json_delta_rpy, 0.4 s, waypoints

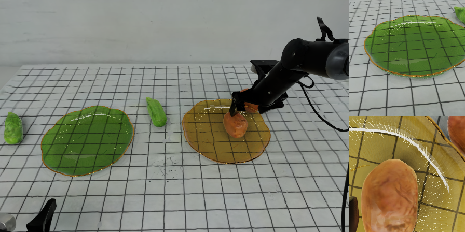R 456 -191 82, 30 20 -93, 21 -97 -14, 86. L 172 285 134, 94 -6 -34, -9 -99 -6, 102. Camera 13 20 503, 71 -1 -71, -2 -100 0

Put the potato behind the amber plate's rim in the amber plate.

{"right": {"position": {"x": 81.7, "y": -48.7, "z": 19.9}, "rotation": {"roll": 2.4, "pitch": -7.9, "yaw": -14.3}, "grip": 0.98}}
